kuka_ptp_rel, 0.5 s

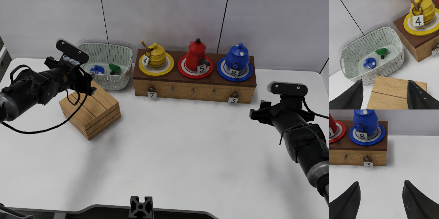R joints 6 61 -37 -17 13 17, 328 -289 245, 84 3 -54, 4 -100 1, 45. L joints -11 77 -53 12 17 10, 391 216 255, 79 -15 -59, -40 -86 -32, 45. Camera -205 -59 891, 61 5 -79, 9 -100 0

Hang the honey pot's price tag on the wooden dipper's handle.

R: GRIP(45.8)
L: PTP_REL {A1 2.15, A2 -6.13, A3 8.79, A4 1.65, A5 -5.00, A6 -16.87}
L: GRIP(45.9)
